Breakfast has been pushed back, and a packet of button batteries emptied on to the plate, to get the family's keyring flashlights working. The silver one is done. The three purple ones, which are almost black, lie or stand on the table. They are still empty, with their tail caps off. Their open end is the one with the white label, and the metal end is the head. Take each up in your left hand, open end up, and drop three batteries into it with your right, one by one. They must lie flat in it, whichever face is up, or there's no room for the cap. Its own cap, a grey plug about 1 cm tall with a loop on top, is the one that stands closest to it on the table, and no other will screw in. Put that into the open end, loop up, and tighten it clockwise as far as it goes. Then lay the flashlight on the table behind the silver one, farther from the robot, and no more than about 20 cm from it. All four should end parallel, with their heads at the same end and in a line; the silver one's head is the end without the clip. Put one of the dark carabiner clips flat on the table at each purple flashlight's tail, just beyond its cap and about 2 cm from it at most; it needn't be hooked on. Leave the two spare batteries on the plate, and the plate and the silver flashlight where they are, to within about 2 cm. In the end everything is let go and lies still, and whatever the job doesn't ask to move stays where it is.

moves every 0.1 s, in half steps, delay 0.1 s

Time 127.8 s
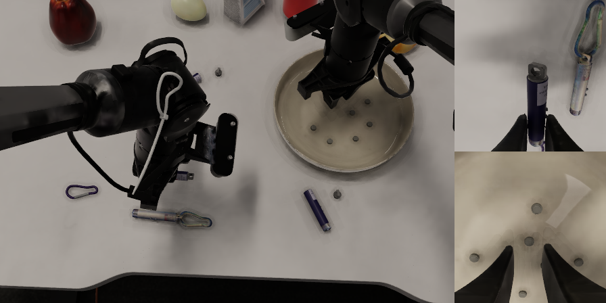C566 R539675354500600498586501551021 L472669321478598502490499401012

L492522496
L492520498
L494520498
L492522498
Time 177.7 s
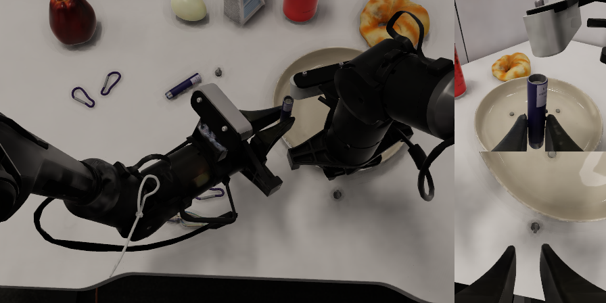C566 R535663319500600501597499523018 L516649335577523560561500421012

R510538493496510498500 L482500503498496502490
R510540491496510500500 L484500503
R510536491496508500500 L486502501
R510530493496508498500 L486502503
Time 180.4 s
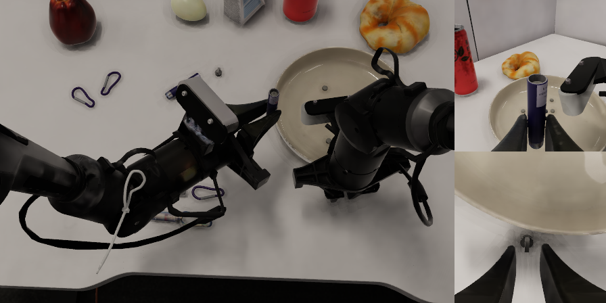C566 R538677317501600498599499513018 L513649336576524561563500422012

R498514500
R498516500
R498512502
R498506502
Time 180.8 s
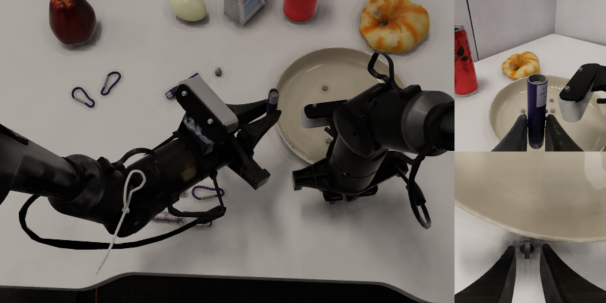C566 R537680317501600498599499513018 L513649336576524561563500422012

hold
hold
hold
R500500500502502500495
R500500500502502500495
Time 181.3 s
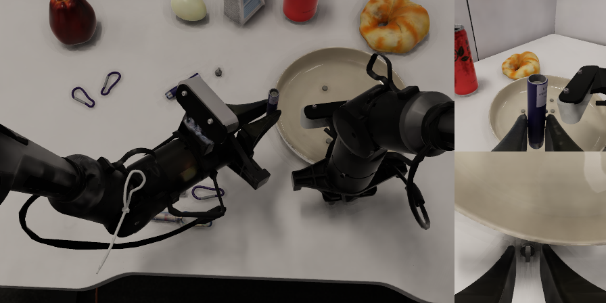C566 R537680317501600498599499512016 L513649336576524561563500422012

R500500500502500500492
R500500502500500500493
R500500500500498500495
R500498502500498500495
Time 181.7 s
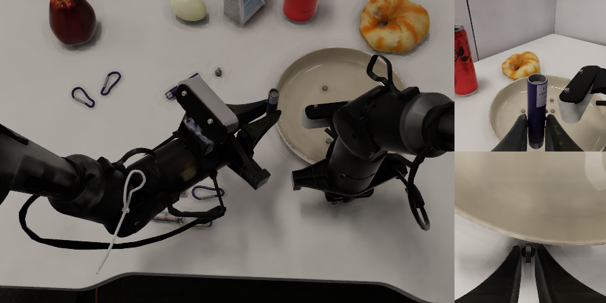C566 R537680317501600498599499511010 L513649336576524561563500422012

R500500500500500500495
R500500500500500500495
R500500500500500500505
hold
R500476500
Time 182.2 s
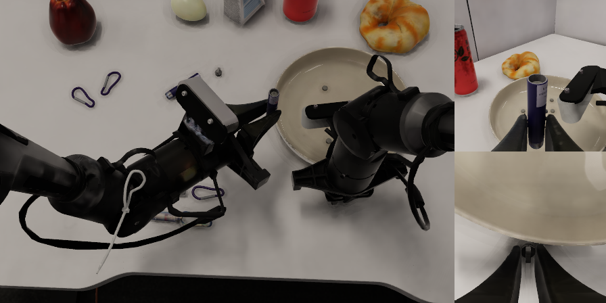C566 R537680317501600498599499511010 L513649336576524561563500422012

R500454500
R498428502502486502500
R496412504502474502500
R492418506504462504500
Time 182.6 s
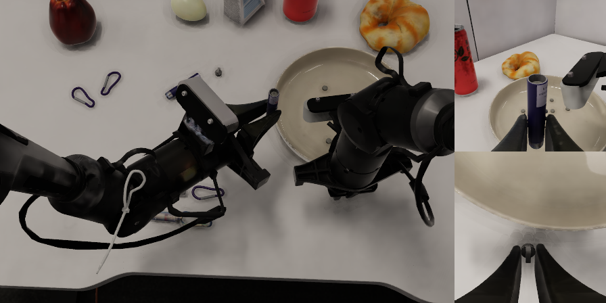C566 R537674317500600499599500514010 L513649336576524561563500422012

R492432506504456504500
R490446505504452506500
R490454505504452506500
R488456505504452506500 L514514491504502508490
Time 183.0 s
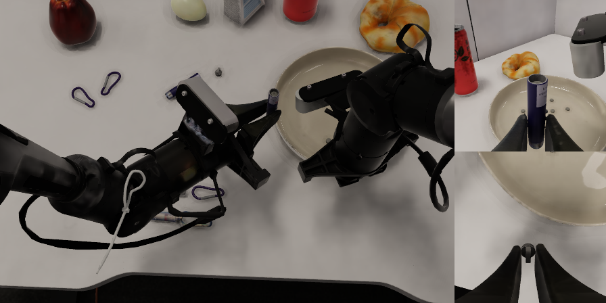C566 R537663319498600502591501541010 L513649336576524561563500422012

R488458507504452506500 L529530484509506516490
R488458507506452506500 L543548476513512523490
R488458507506452506500 L553556473518514527490
R490458507506454506500 L545546478515512523490
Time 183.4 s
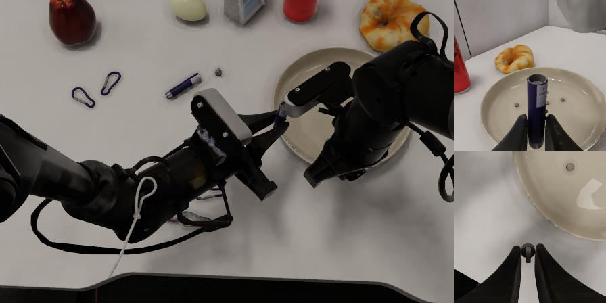C566 R535658320495600504577501564010 L518655332577528558558510419012

R490458507508454504500 L537536484513510517490
R490458507508454504500 L524520493509506510490
R490458507508452504500 L514510497506502504490
R488458507508452504500 L508504500
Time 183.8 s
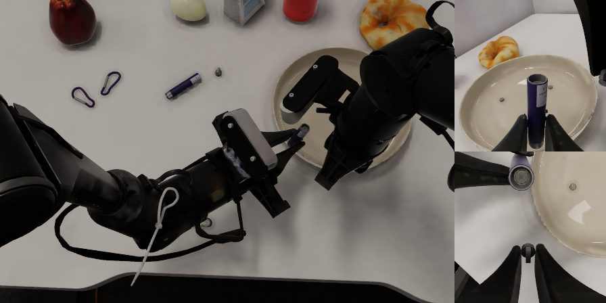C566 R534654321492599507560499580010 L521659330577531556553518417012

R488458507508452506500 L506500502
R488458507508454506500 L506498502
R488458507510454503500 L508498502
R486460509510454503500 L506498502
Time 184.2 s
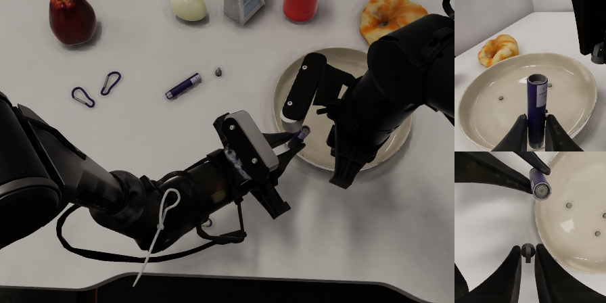C566 R533648322489599509534495594010 L522660330577532556553519417012

R485460511510452503500 L504496502
R479466515508460504500 L502496502
R477472517506470504500 L502496502
R479478515504478502500
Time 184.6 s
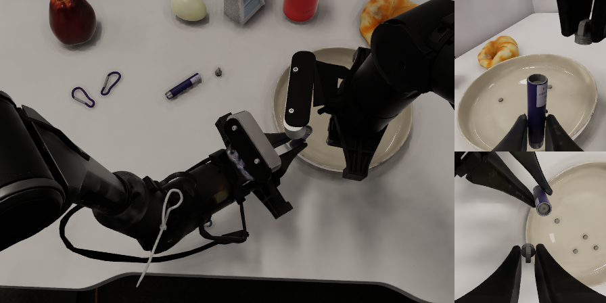C566 R531644325485598512512490599010 L522660330577531556553519417012

R481486511502484502500
R480494509500490502500
R480496509
R480498509
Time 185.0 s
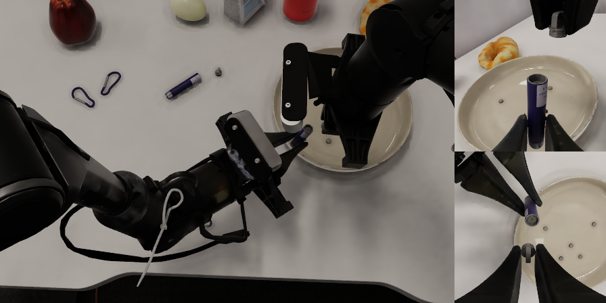C566 R529643327485598513506488599010 L522660330577530556553519417012

R480498509
R484496505
R488496501
R490494497
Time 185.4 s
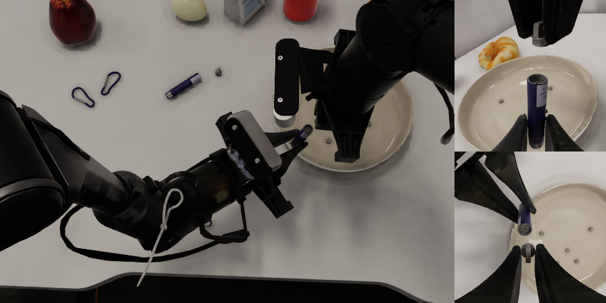C566 R528643329485598513505488599010 L522659330577530556553519417012

R492494496
R492494496
R492496496
R494496496
R496498498
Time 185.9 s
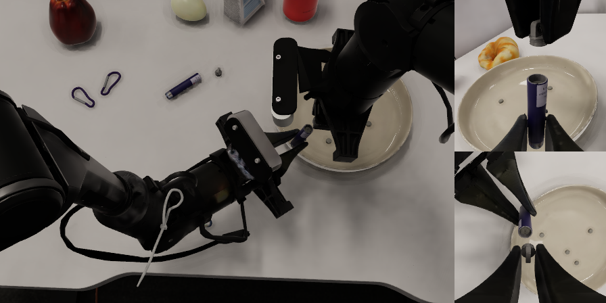C566 R527643328484598512505489599010 L522659330577530556553519417012

hold
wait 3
R517496485 L480500505498496500490
R532492470 L462500510498492500490
R544498462496514498500 L453500513500492500490
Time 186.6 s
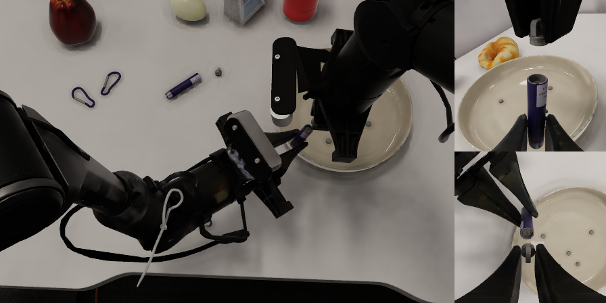C566 R527642326483598511504489599010 L521660330577531556553519417012

R546506459492530498500 L451498513500490500490
R539516472490542499500 L464494510500492500490
R529522480488548499500 L480492505
R521524489490550499500 L488492505
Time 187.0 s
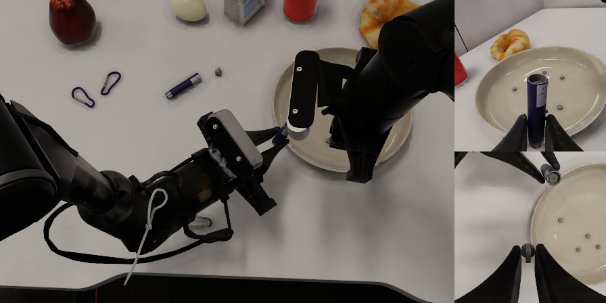C566 R532643321485598509518493598010 L516660332574531559556519419012

R518526493490552499500 L490494503
R518528493490552497500 L490496503
R516532497492552496500 L490496503
R514534497492550496500 L492498500
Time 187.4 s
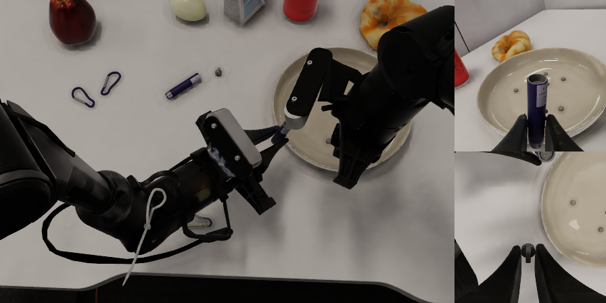C566 R534647319488599506547500588010 L515659332574531560556519420012

R514534499492550496500 L494500500
R512532499494550496500
R512532499494550496500
R512532501496550494500
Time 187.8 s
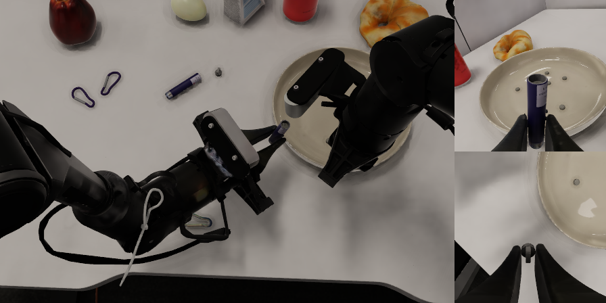C566 R535650319491600503567503575010 L515659332574531560557519420012

R510534499496550494500
R510534499496550494500
R510534497496550494500
R512536497496550494500
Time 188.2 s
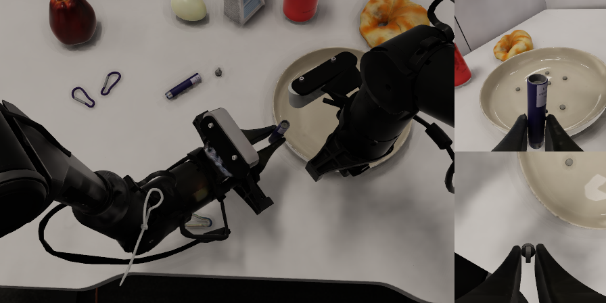C566 R536655318495600501586504551010 L515659332574531560557519420012

R512540497496550494500
R512546497496548494500
R510552497498548492500
R510568499500540494500
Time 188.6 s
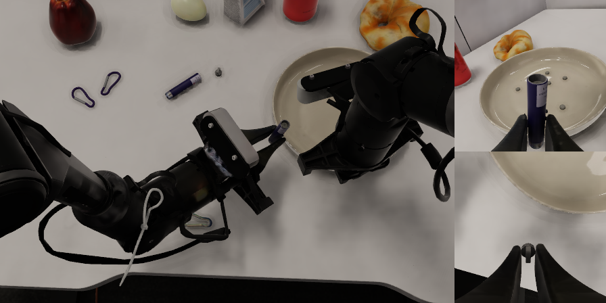C566 R536661317498600498597502525010 L515659332574531560557519420012

R508582500500532494500
R508570502502520496500
R506566502502512498500
R506558502
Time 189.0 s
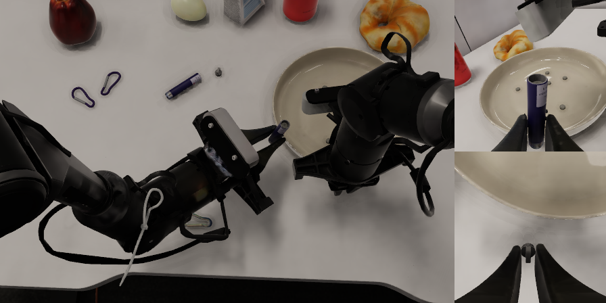C566 R537672317501600497599500511010 L515659332574531560557519420012

R506548502
R506536500
R506530500
R508520500
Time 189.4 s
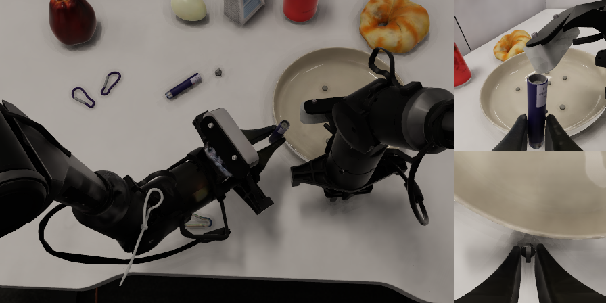C566 R537678317500600498599500511010 L515659332574531560557519420012

R508514500
R508508500502500498514
R508506500502500498511
R508506500502500498506
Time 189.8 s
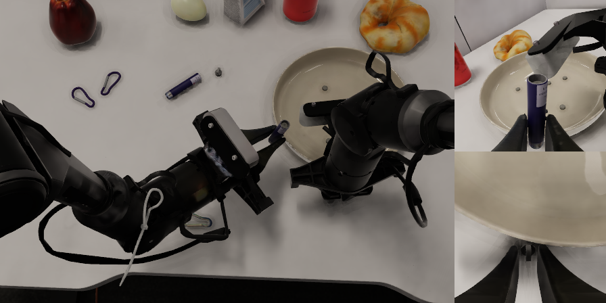C566 R537679317501600498599500511021 L515659332574531560557519420012

R508506498
R506504498
R504504498
hold
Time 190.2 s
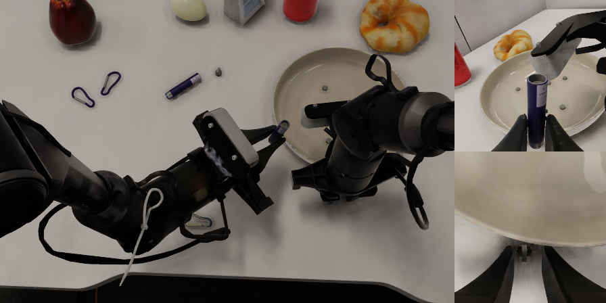C566 R537680317501600498599499511021 L515659332574531560557519420012

hold
R502490500
R502482500
R502476500
R500472500
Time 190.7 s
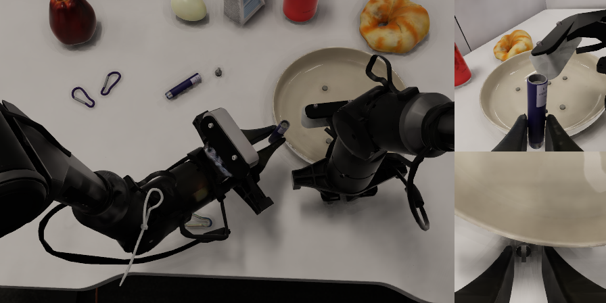C566 R537679317501600499599499511021 L515659332574531560557519420012

R500478500
R500478500
R498476502
R498472502
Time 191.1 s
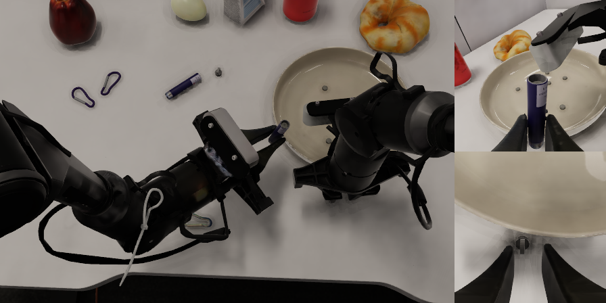C566 R538677317501600499599499511021 L515659332574531560557519420012

R496474504
R496480506
R496484506
R496486506
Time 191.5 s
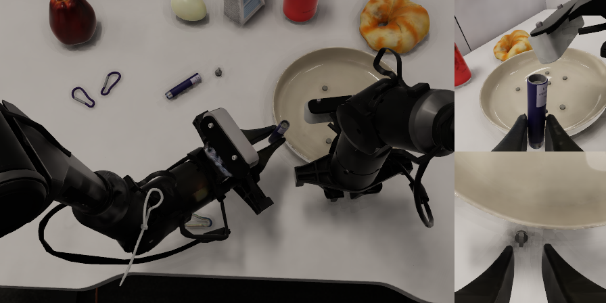C566 R538676317502600499599499510021 L515659332574531560557519420012

R496486504
R496486504
R496490504
R498494502
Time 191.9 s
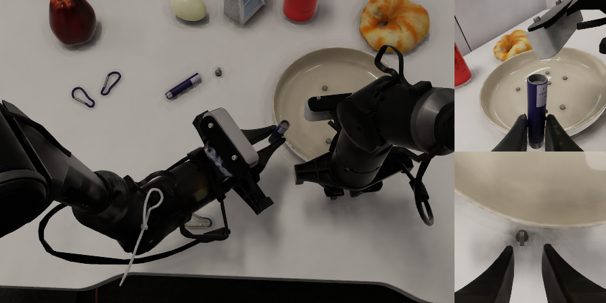C566 R538674317501600499599499510021 L515659332574531560557519420012

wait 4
R496508500500504502500
R494514500500506502500
R494520500500508502500
R494524498500510500500
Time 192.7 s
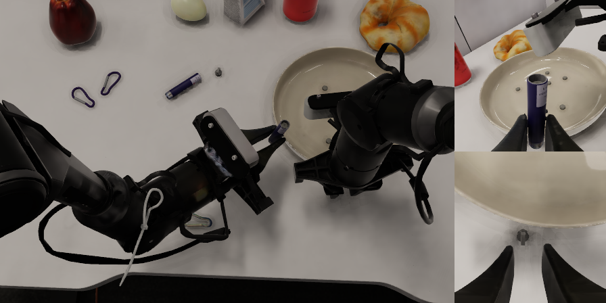C566 R538675317501600499600499509021 L515659332574531560557519420012

R496526500500508500500
R496528500
R498526498
R498520498
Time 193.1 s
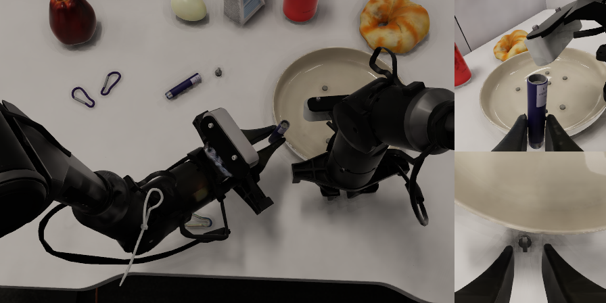C566 R537677318501600499600499506021 L515659332574531560557519420012

R500514496
R500512496
R500512496
R500512496
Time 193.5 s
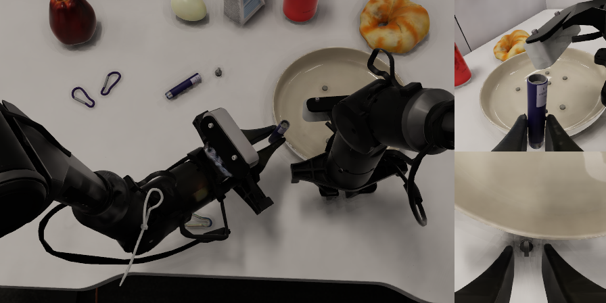C566 R537678318501600499600499506021 L515659332574531560557519420012

R500510494
R502506494
R502504496
hold
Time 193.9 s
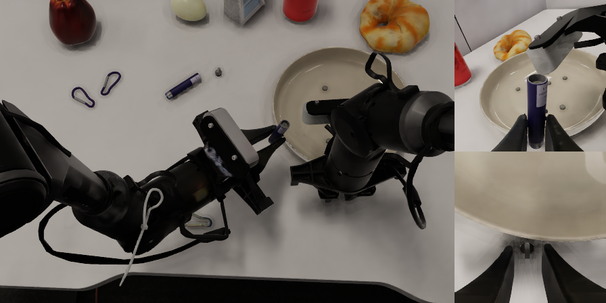C566 R537679317501600499600499506021 L515659332574531560557519420012

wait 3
R500500500500500500495
R500500500500500500495
R500500500500500500491
R500500500500500500492
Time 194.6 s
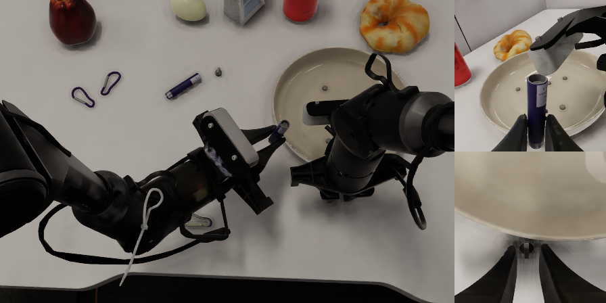C566 R537679317501600499600499506013 L515659332574531560557519420012

R500500500500500500493
R500500500500500500495
R500500500500500500495
hold
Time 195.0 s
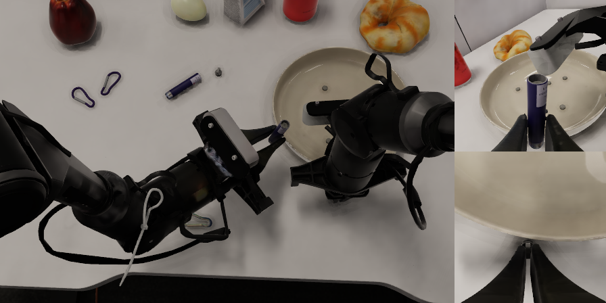C566 R537679317501600499600499506003 L515659332574531560557519420012

hold
hold
R500500500500500500505
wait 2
R500476500
R500452500
R498426502500486502500
R496410506502472504500
R492418508504458504500
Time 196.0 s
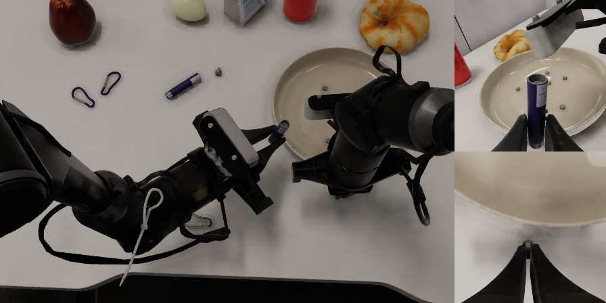C566 R537671317500600499599500511003 L515659332574531560557519420012

R492430508504452506500
R492444508504450506500
R492450508506450506500
R492452508506450506500
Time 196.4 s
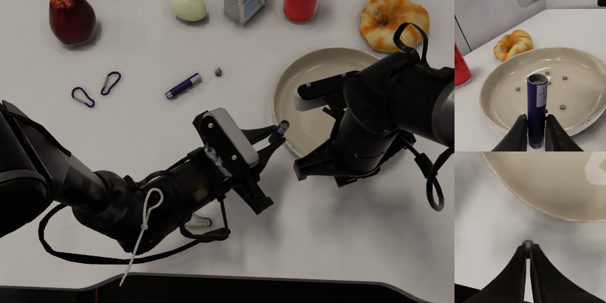C566 R535663318497600501593502537003 L515659332574531560557519420012

R493454510508450504500
R493456510508450504500 L520500495500504498490
R493456510508450504500 L540500490500508498490
R493456510508448504500 L547500489500510500490
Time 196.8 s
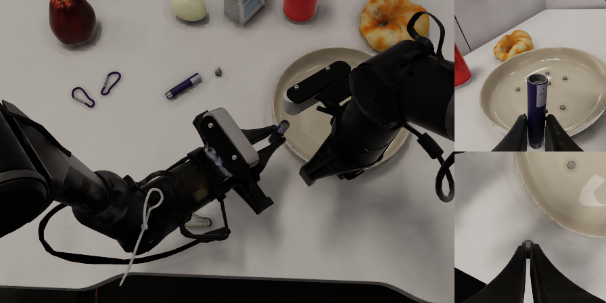C566 R534658319495600504580502560003 L516659332574530560557519420012

R493456510508448506500 L549506485498512500490
R495456510510450505500 L533512488498508504490
R495454510510450503500 L520514491498506504490
R495454510510450503500 L512514491498504504490
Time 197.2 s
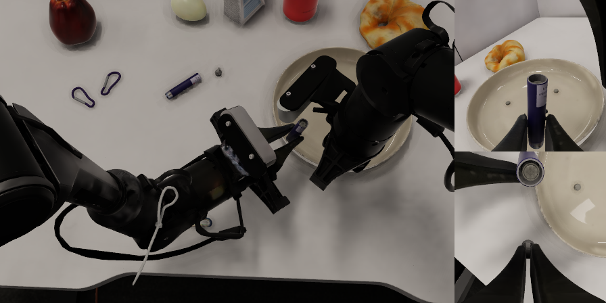C566 R533653320491599506560500580003 L521658331576529558554519418012

R495454512510450503500 L510514493
R495456510510450503500 L510514493
R495456512512450503500 L510512493
R493456512512450501500 L508510494
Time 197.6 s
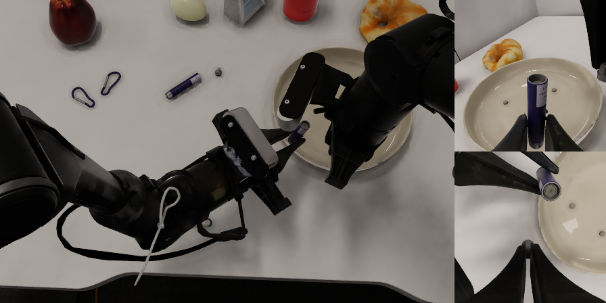C566 R532649321488599508536497593003 L522659331577530557554519418012

R491456515512452501500 L504506496
R485462519510458501500
R483468519508466502500
R483474519508474502500
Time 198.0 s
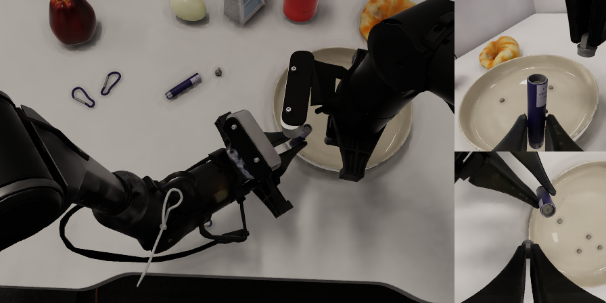C566 R530644324485598511513491599003 L522660330577531556553519417012

R487482515504480502500
R489488513502488502500
R487492513500494502500
R487494515
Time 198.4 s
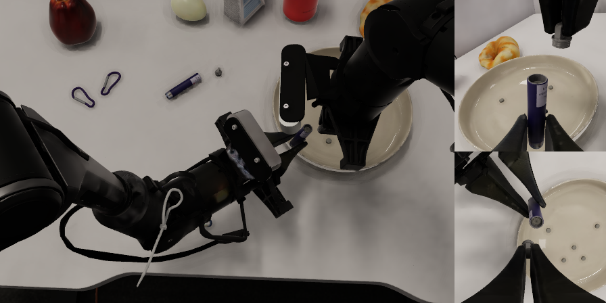C566 R528643326484598511506489599003 L522660330577531556553519417012

R487494515
R490494509
R494492504
R496490502
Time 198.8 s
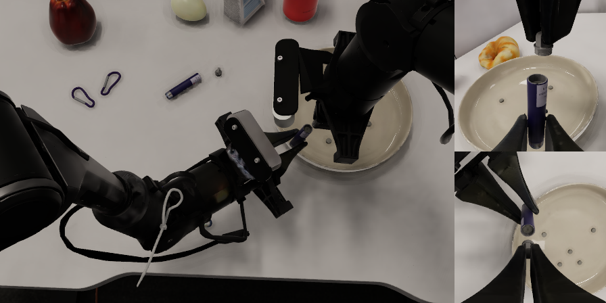C566 R527644328484598511506490599003 L522660330577531556553519417012

R496490502
R496490500
R496492500
R496492500
R498494500
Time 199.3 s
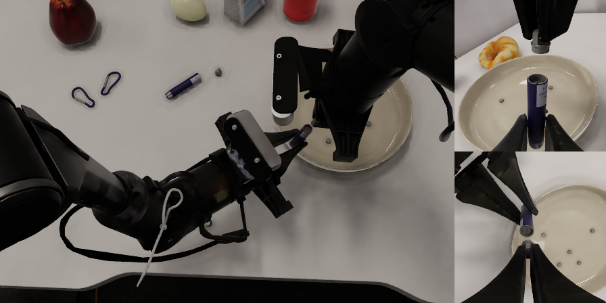C566 R527643328484598511506490599003 L522660330577531556553519417012

hold
hold
hold
hold
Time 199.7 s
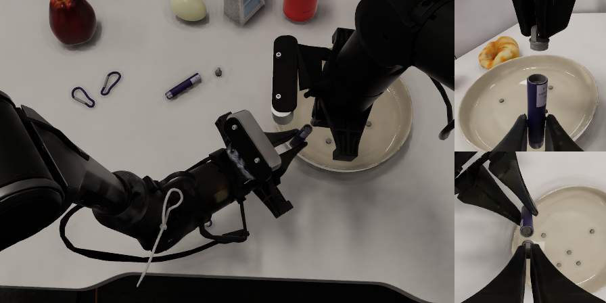C566 R527642328484598511505490599003 L522660330577531556553519417012

R496502502
R494504504
R494504504508458494500
R496504504515418489500
R498502502519388485500
R500500502523378485500
